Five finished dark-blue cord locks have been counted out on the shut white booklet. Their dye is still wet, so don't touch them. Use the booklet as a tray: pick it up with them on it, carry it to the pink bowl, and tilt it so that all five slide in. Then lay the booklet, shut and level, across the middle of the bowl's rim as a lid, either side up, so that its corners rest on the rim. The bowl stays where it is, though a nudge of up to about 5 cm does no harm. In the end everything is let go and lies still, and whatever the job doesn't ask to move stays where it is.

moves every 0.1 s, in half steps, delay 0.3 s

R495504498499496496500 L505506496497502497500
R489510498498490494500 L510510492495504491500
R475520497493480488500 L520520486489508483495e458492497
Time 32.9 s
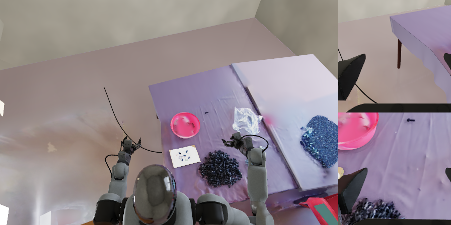C556 R603815412470561573592499539099e610778269 L435817413515528595599498485099e421810254

R470530494491474482500e541444523 L526528479484512476495e444488498
R463532493490470480500e543438529 L529536476483514477492
R463540488488470479500 L532540473481516473495
R462540489488468479500 L530542473479514474493e458488503
R462536491488468479500 L527542475479514474495e446486505
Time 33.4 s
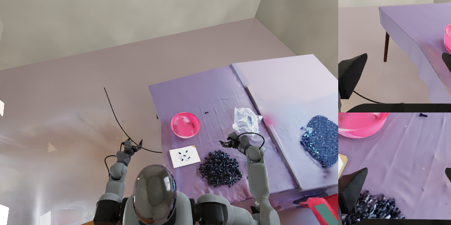C556 R597819412466568565585492552099e615771272 L440821410526533591596482479094e415809254

R463536493488470479500 L532542473479516474493
R461536493490468478500 L533540475481514473495
R460534492490468480500 L529538476481514473493e457488512
R460534492490468480500 L531540475480514471495e443484518
R459534494488468481500 L529544476479514474493
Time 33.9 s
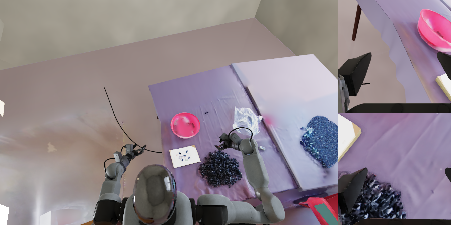C556 R588828409465581547564484575099e619764283 L450831403548539579584454472084e407807255

R459534494488468481500 L535544474479516474495
R459534494490470478500 L529540476481516473493e461488528
R459534492490470478500 L529540474480514471495e452484531
R457534493488468481500 L529546474479514474493
R461534493488468481500 L532546473479514474495
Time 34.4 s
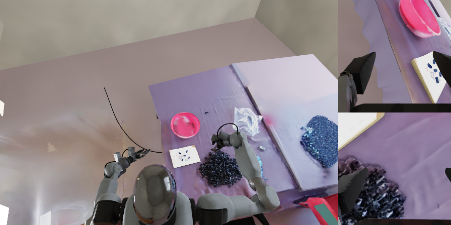C556 R578837407470591529536482591099e617764296 L459839396568536564564429471075e400805260

R461534493488468481500e482492558 L529542476479514472492e472492545
R460534492490468480500e482488558 L531542475479514472494e468488551
R464536490489468476500 L527546475480516476493
R462536489488468479500 L530546473479516474495
R463530493489470483500 L527542477479512474493
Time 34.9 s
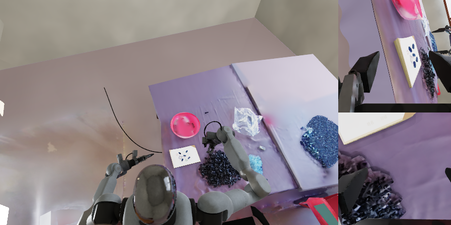C556 R568846406482597514506487599099e611766310 L468848389584525548539410479065e393803269

R474526493492476484500e478484549 L524540480481510477495e492494557
R479520495493484488500e488476541 L518532485485508484500e484488553
R492514497496490491500 L508528488489508489495
R495508498498494494500 L509520490491506488500
R497506497497494497500 L512520491492506490500
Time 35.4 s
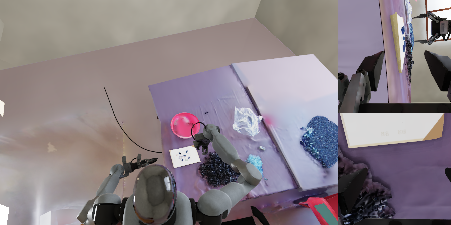C556 R560853404495600503481496598099e605765322 L476855383593511535516402490056e391803281

R496504500e500476517 L510516492493504492500e492490540
R500504500499498496500e505470518 L507514495495504493500e485486540
R508502499 L502514493497504497500
R502502499 L505512496496502495500
R500502500 L508510493495504493500e499494530
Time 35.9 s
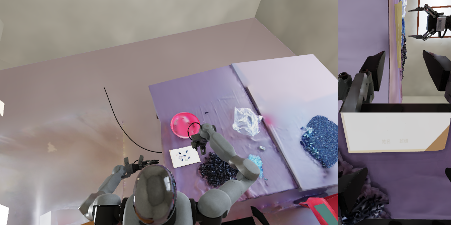C556 R557855403499600500474500597099e603762327 L479859380596503528504400497052e391802290

Re505478509 L509510495496504495500e494488534
Re505478509 L499508498
R508500499 L497504499
hold
hold
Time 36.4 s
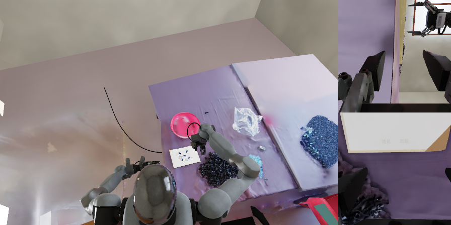C556 R557855403501600500474500597099e604758329 L481862379597500525500400500052e391800297

hold
hold
hold
hold
hold
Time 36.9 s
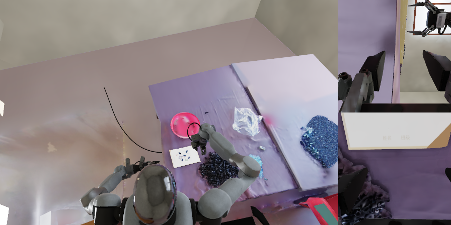C556 R558855403501600500474500597099e604758329 L481862379597500525500400500052e391800297

R497510499
R497522499
R495538493
R496550491
R490540491e491502510
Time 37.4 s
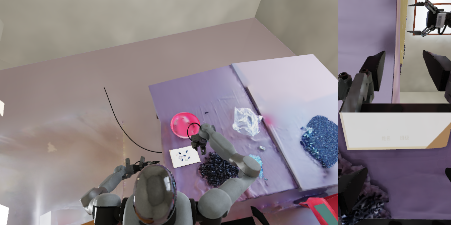C556 R558856403501600500474500597099e604757329 L481862379597500525500400500052e391800297

R484526491e492496512
R467508493
R450504487
R431502481
R422502476
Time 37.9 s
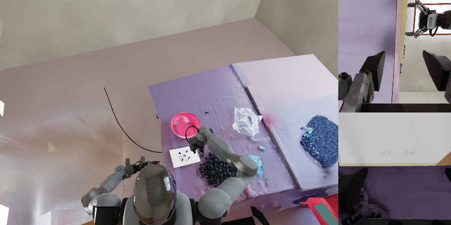C556 R555864402501600500474500597099e602759330 L481862379597500525500400500052e391800297

R422502474
R422502476
R425502477e474504523
R427502477e473502523
R445500485
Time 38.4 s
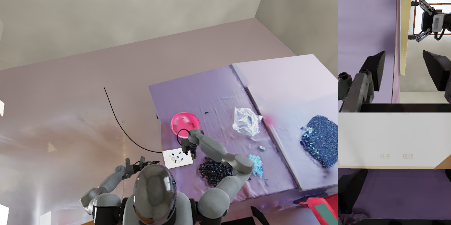C556 R539864398502600500475500597099e597762334 L481862379597500525500400500052e391800297

R457500489
R490496497
R513492501
R542478510
R557468515
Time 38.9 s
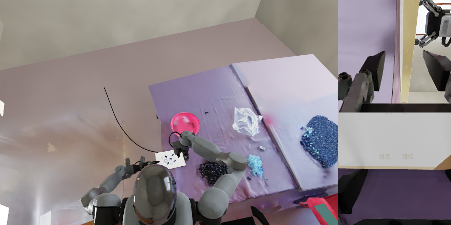C556 R526864394501600500474500597099e592763338 L481862379597500525500400500052e391800297

R550468517
R561456520e535458491
R577442522e544446485
R598434531
R594436526
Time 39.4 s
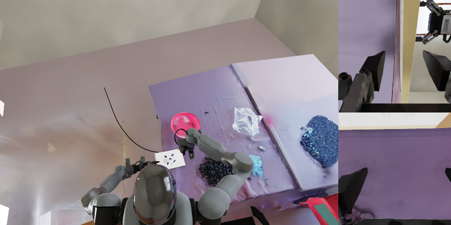C556 R537859397501600500474501597099e598758335 L481862379597500525500400500052e391800297

R591436525
R592436529
R569452523e522456490
R548468518e513462495
R526486507
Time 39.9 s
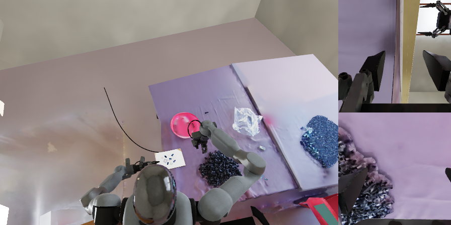C556 R560843402501600500473501596099e608746330 L481862379597500525500400500052e391800297

R513498501
R501502497
hold
hold
L500498500500502500479
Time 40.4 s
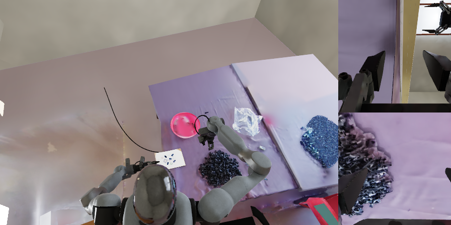C556 R568837405501600500474500597099e611740329 L481862379597500525500400500052e391800297

L499496503500504500479
L499498503498504501460
L500500500498502501466e494492513
L501502497500500500478e494494511
L502500499500500500492
L502500499500502500492
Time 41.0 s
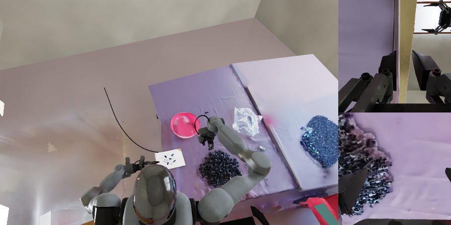C556 R568837405501600500474500597099e611740329 L481861379597500524500400500016e390800299

L502500499500500500492
L502496499
L502490499
L501470497
L502450499e458470501
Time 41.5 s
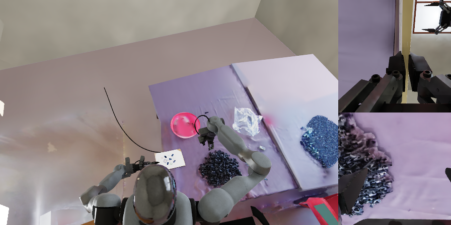C556 R568837405501600500474500597099e611741329 L481861379597500524500400500009e389798300

L503424501e445458502
L508410499
L515406511
L519412521501498497492
L523432543500492500492e475470518
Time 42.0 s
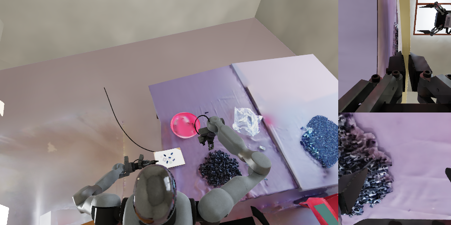C556 R568837405501600500474500597099e611741329 L479852379597502525502400501009e381793299

L526450556501490502492e485476534
L525470544501494502492
L523476549499490503492
L527484560497488503492
L529474570501488502492e513496540
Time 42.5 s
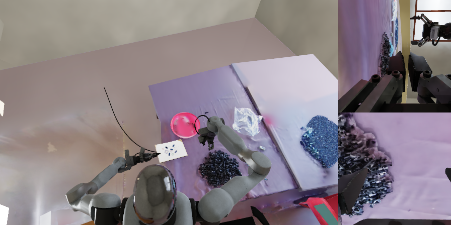C556 R568837405501600500474500597099e611741329 L483838389595504530504400502009e375787301

L528478573501486502492e513492544
L525488570498486505492
L527488565498488505492
L525484570500488504492
L522482575500486504492
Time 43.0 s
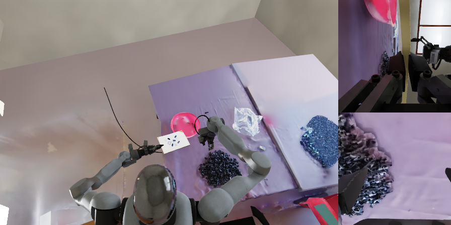C556 R568837405501600500474500597099e611741329 L490835405591509540508400505009e379787307

L521484567499486503492
L514486542500492500492
L511490534499494503492
L511492539499492503492
L514482537500494500492
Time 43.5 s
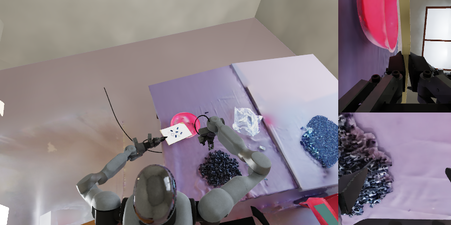C556 R568837405501600500474500597099e611741329 L496833420586514549512401508009e385790314

L509488529500494500492
L503490525
L505492519
L507492519500496500492
L506492517
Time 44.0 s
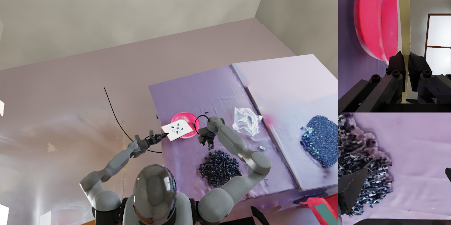C556 R568837405501600500474500597099e611741329 L498832427583517554514401509009e389790317

L508488516
L507488519500498500492
L502492512
L500492506
L501492504
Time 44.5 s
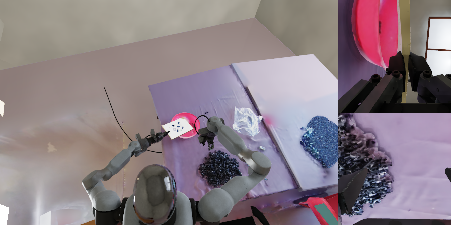C556 R568837405501600500474500597099e611741329 L500832431582518555515402510009e391791319

L501492504
L501492504
L501494504
L503496501
hold
hold
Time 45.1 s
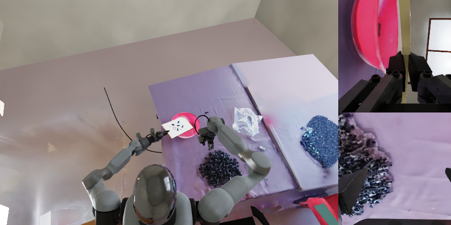C556 R568837405501600500474500597099e611741329 L500831432581518556515402510009e391791320

hold
L502498499499500503492
L503496501498500505492
L503492503494500511492
L501492504489500517492
L506484504487500518492
L508482503486500520492
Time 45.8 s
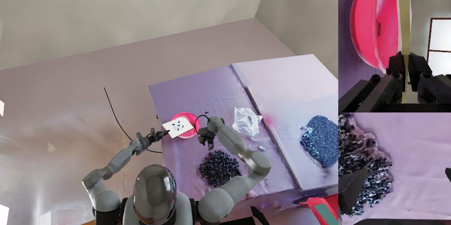C556 R568837405501600500474500597099e611741329 L500831432580521555518402512009e391790321

L508482503486500520492
L507480506488500520492
L508486503488502520492
L510486503489502517492
L505490502492500514492
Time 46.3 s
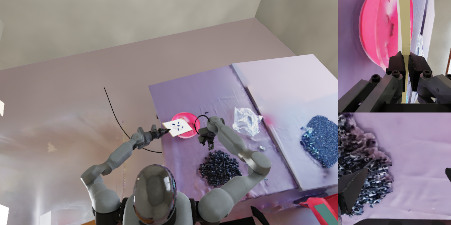C556 R568837405501600500474500597099e611741329 L501829433574542552534409525009e390785326

L503494501495500508492
hold
hold
L499504498
L499504498
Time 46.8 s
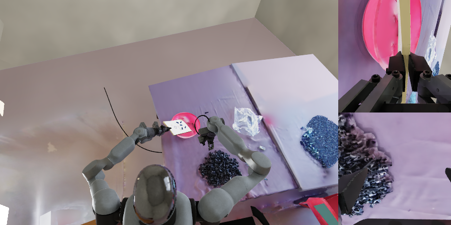C556 R568837405501600500474500597099e611741329 L503826434569553548544415531009e392782332

hold
hold
hold
hold
hold
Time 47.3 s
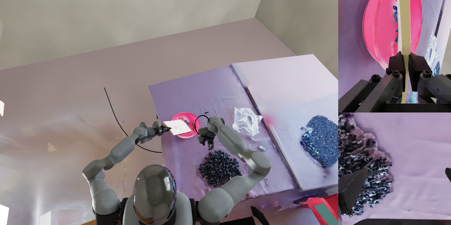C556 R568837405501600500474500597099e611741329 L503826434569554548544416531009e392782332

hold
L503500501503500497492
L506500504507500491492
L510504509514500480492
L513506512519500471492
L520522518518498469492
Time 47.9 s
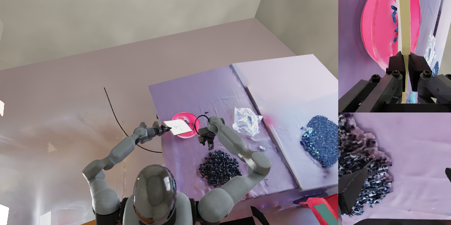C556 R568837405501600500474500597099e611741329 L503825434570552549543415529009e393783331

L526532524519498471492
L532544528516500475492
L533558530512500480492
L515546522505498492492
L501536515501498497504
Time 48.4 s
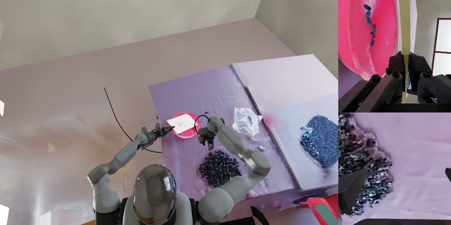C556 R568837405501600500474500597099e611741329 L510826438580526555522403514009e398789328

L501522513
L508514505501500497514
L503504501
L497502503497500508508
L499502503490500514500
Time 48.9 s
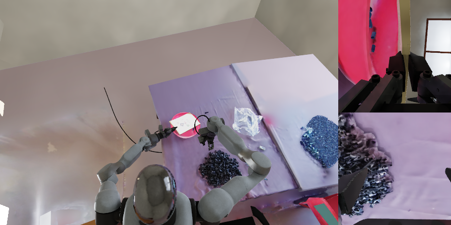C556 R568837405501600500474500597099e611741329 L515836443581515556512401509010e409792331

L501492504486500520505
L505494502484500525505
L502492499487500522508
L496494495488502520505
L480500488490502514500
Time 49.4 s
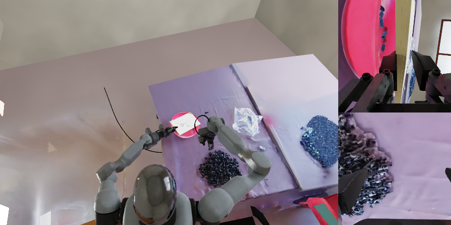C556 R568837405501600500474500597099e611741329 L515838443578530554524405518023e408791332

L473498485495500508500
L467498476
L466490472
L460470468500500500507
L455454466501500502507
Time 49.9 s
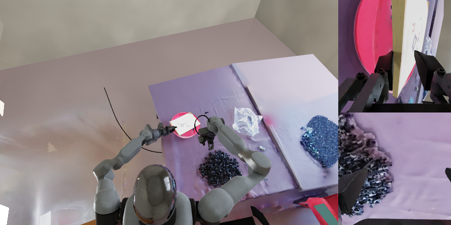C556 R568837405501600500474500597099e611741329 L513838442573545551537411526029e405787334

L454438464502502499522
L455430461502502499518e446492461
L464446469502502499519e462496467
L480460476502502499510
L490486485500500500506
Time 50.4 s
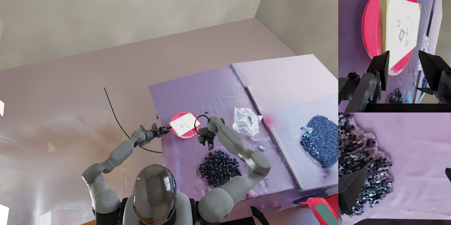C556 R568837405501600500474500597099e611741329 L500827434573546551537411527045e391785327

L496498495
L499506496
L499506496
L499506496
L497506499
